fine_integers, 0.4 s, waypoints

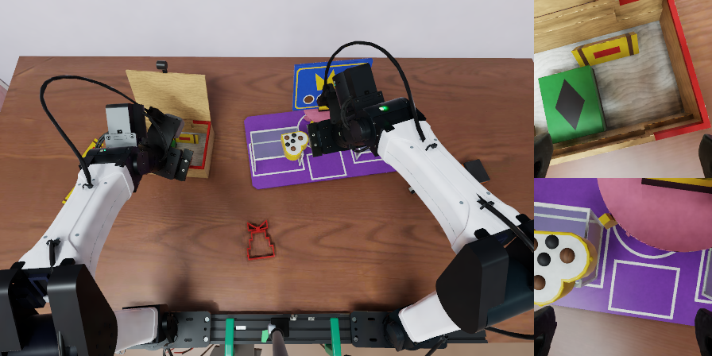R 400 -110 160, 37 15 -92, 25 -97 -5, 84. L 375 253 124, 48 -11 -87, -33 -94 -6, 88. Camera 67 36 793, 35 -1 -94, 0 -100 1
40042,-11007,15970,-29577,-3572,-5975,8364,37487,25263,12373,29640,-5206,7987,8760

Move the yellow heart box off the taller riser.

38968,-7409,16364,-28275,-7198,-7056,8428,40587,28136,9980,30468,-2390,6847,8844
